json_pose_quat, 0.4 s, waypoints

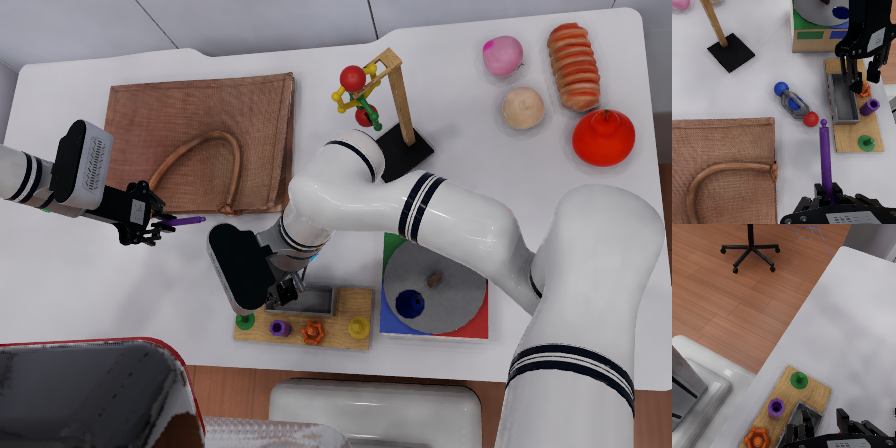R 233 62 127, -20 51 -83, 86 50 10, 30. L 318 213 158, -1 -35 -94, -100 1 0, 9. Camera 134 -204 831, 25 23 -94, 5 -97 -22
{"right": {"position": [0.233, 0.062, 0.127], "rotation": [0.223, -0.468, -0.836, -0.183], "gripper": 0.030}, "left": {"position": [0.318, 0.213, 0.158], "rotation": [0.126, 0.694, -0.698, 0.122], "gripper": 0.009}}

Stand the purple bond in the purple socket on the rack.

{"right": {"position": [0.286, 0.097, 0.172], "rotation": [0.311, -0.571, -0.699, -0.299]}, "left": {"gripper": 0.000}}
